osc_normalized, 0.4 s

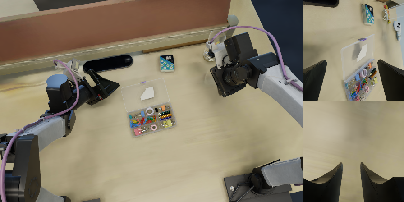R 312 -255 117, 35 9 -93, 33 -94 4, 30. L 392 134 96, 65 -66 -38, -18 -62 76, 86. Camera 3 43 868, 38 -6 -92, -16 -99 0

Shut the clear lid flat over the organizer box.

[0.007, -0.166, -0.008, 0.023, -0.022, -0.153, 0.30, 0.078, -0.110, -0.055, -0.116, -0.068, -0.010, -1.00]
